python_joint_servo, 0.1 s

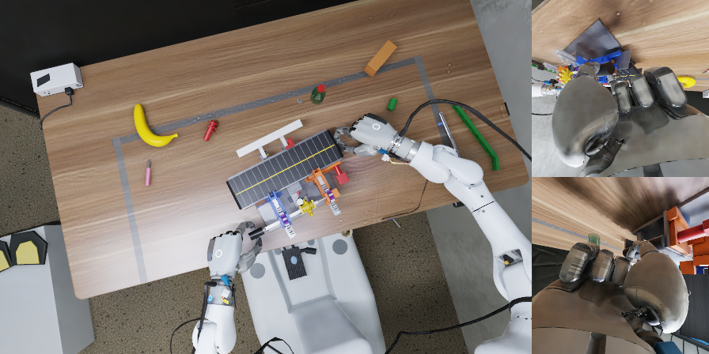R joints -43 -52 -28 -80 -24 34 4, 552 -171 81, 13 47 -87, -95 -19 -25, 0, tips -53 -160 223, -53 -164 222, -28 -145 132, -7 -147 129, 13 -153 122. L joints 104 55 -6 -144 20 21 -1, 362 134 132, 11 -49 -87, 98 22 0, 19, tips -65 153 216, -66 183 218, -33 152 123, -12 154 120, 8 159 113. Camera 404 98 1133, 10 -3 -99, -28 -96 0
right.servo_j([-0.742, -0.907, -0.480, -1.394, -0.420, 0.599, 0.077])
right.gripper.move(0.000)
right.move_thumb(-0.053, -0.160, 0.223)
right.move_index(-0.053, -0.164, 0.222)
right.move_middle(-0.028, -0.145, 0.132)
right.move_ring(-0.007, -0.147, 0.129)
right.move_little(0.013, -0.153, 0.122)
left.servo_j([1.821, 0.956, -0.099, -2.521, 0.355, 0.367, -0.012])
left.gripper.move(0.019)
left.move_thumb(-0.065, 0.153, 0.216)
left.move_index(-0.066, 0.183, 0.218)
left.move_middle(-0.033, 0.152, 0.123)
left.move_ring(-0.012, 0.154, 0.120)
left.move_little(0.008, 0.159, 0.113)

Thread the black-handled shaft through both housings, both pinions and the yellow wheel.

right.servo_j([-0.748, -0.903, -0.485, -1.401, -0.419, 0.600, 0.079])
left.servo_j([1.819, 0.956, -0.097, -2.523, 0.357, 0.370, -0.012])
left.gripper.move(0.000)
left.move_thumb(-0.065, 0.152, 0.216)
